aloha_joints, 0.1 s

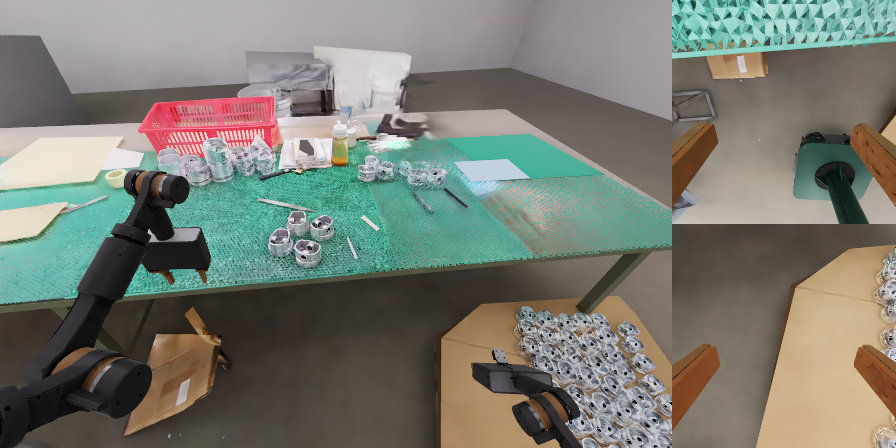R joints 118 -88 74 75 -8 -51 -157, 550 -431 -158, 59 -2 -81, -4 -100 -1, 72. L joints -152 -101 100 -70 2 116 -17, 653 362 95, 1 1 -100, 5 -100 -1, 72. Base. Camera 188 -2 663, 77 0 -64, 0 -100 1
[-2.647, -1.769, 1.739, -1.230, 0.035, 2.016, -0.294, 1.00, 2.054, -1.543, 1.296, 1.315, -0.144, -0.885, -2.748, 1.00, 0.000, 0.000, 0.000]

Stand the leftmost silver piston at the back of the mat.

[-2.647, -1.769, 1.739, -1.230, 0.035, 2.016, -0.294, 1.00, 2.054, -1.543, 1.296, 1.315, -0.144, -0.885, -2.748, 1.00, 0.010, 0.002, -0.019]
